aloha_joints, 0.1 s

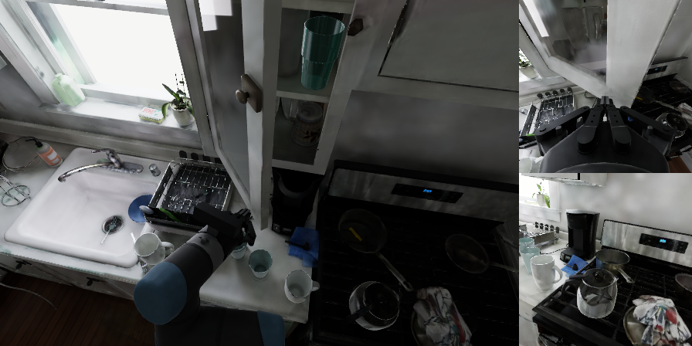R joints -174 -114 96 -128 -109 12, 441 102 550, 82 -24 -53, -28 -96 0, 1. Camera 148 5 1131, 59 12 -80, 20 -98 0
[-3.038, -1.990, 1.680, -2.239, -1.897, 0.209, 0.01]

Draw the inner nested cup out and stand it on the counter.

[-3.237, -1.976, 1.676, -2.281, -1.671, 0.059, 0.00]
